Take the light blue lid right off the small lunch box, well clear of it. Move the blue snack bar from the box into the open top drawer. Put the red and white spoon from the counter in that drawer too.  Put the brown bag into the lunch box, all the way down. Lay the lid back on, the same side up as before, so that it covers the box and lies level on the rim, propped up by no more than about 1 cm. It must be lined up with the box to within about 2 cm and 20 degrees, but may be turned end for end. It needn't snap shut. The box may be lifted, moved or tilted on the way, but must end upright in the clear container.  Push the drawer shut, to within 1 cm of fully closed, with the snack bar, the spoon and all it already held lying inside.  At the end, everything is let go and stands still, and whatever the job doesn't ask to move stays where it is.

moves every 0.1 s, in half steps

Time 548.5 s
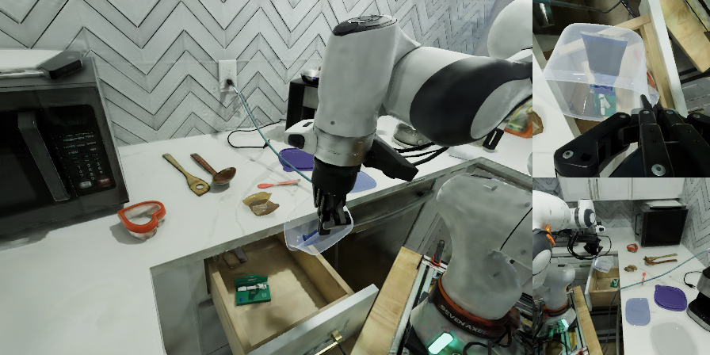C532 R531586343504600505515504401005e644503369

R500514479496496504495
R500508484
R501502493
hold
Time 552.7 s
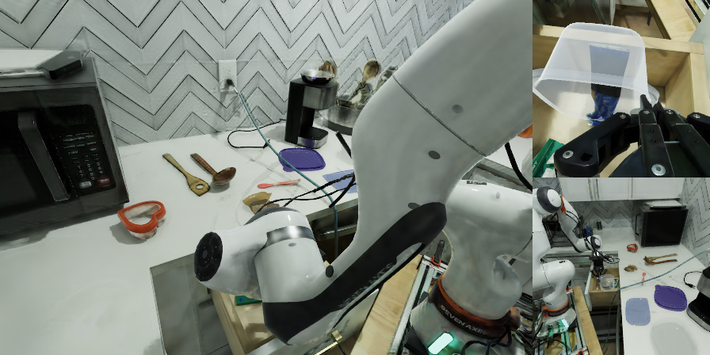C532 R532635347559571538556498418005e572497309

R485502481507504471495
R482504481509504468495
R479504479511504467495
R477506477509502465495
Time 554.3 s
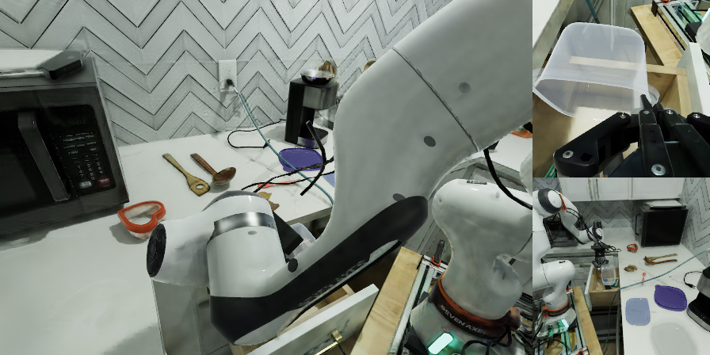C532 R525616347566563542555497417005e573497311

R547426480470508549495
R544438472468512552495
R536448465468516554495
R530452460467520556495
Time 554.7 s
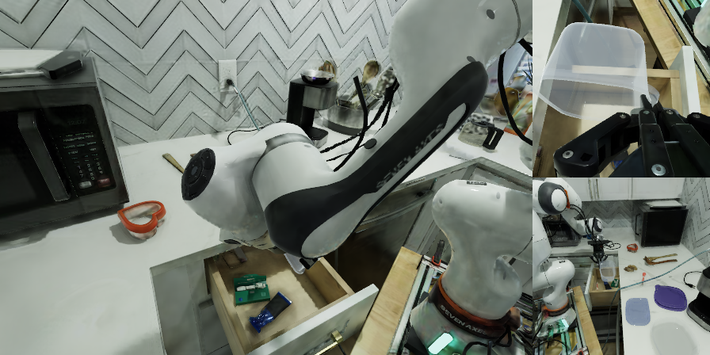C532 R529605348553578533550502414005e593488339

R523454462469522556495
R521456465475524555495
R518456465478526555495
R516458466482526554495
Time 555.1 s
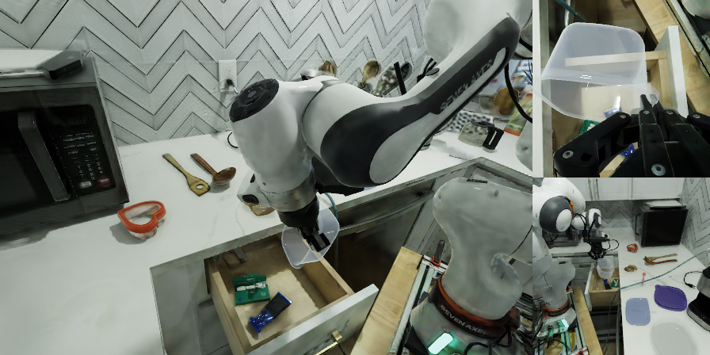C532 R530597346536591518538503407005e614491361

R515460468482526554495
R514460469483528552495
R512460471483528552495
R511460472485528551495
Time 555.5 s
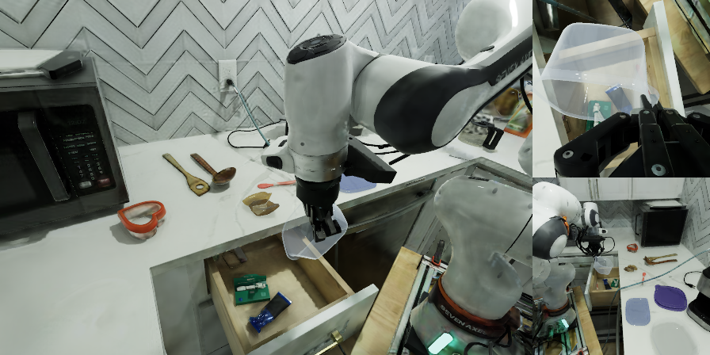C532 R530590343516598508523504403005e632499371

R510474477488518538495
R510490480493510526495
R507502483495504514495
R503510484499500510495
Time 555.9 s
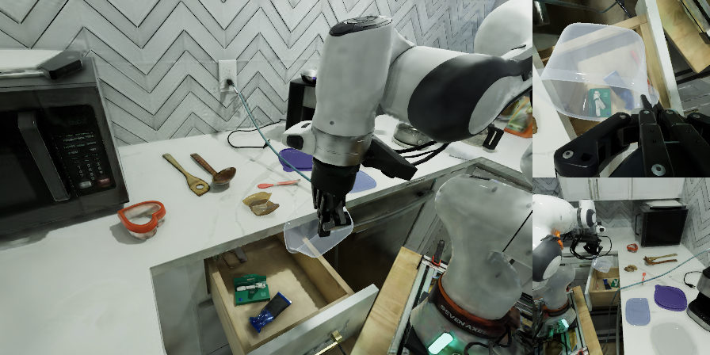C532 R532586342505600503516502401005e643506374

R500510484500498506495
R499510489
R501508490
R500504494
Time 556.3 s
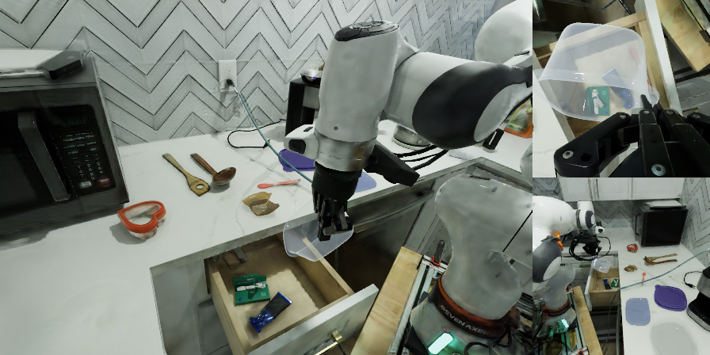C532 R531587341504600503516503401005e643506374

hold
hold
hold
hold
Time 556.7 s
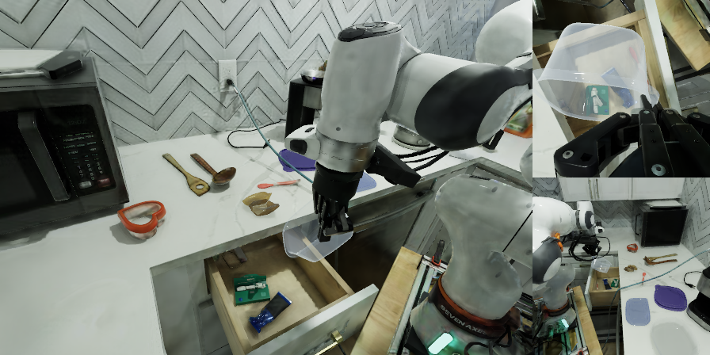C532 R531587341503600503517503401005e644506375

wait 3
R502500504e501500499
R502498510e502496491
R503496521498502496495e505490483
R504492535498502493495e507484471
R506486551497502492495e507476456
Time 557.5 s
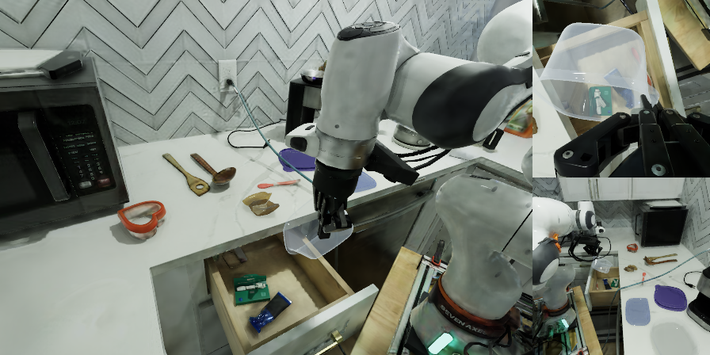C532 R532587343503600503515503401005e645506373

R507480562495500488495e505466443
R510474570491500484495e497456431
R513470579490500481495e488448420
R516466584487500478495e478442411
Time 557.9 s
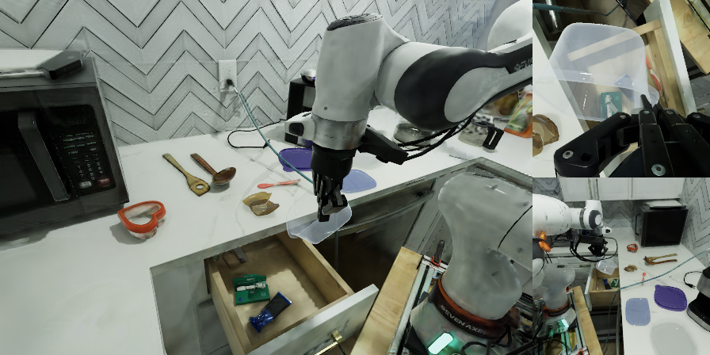C532 R533585354506600500513499401005e648503365

R520464589485500478495e467438404
R521462594480500480495e456436402
R521460596478500483495e443438401
R523458598475500486495e432438405
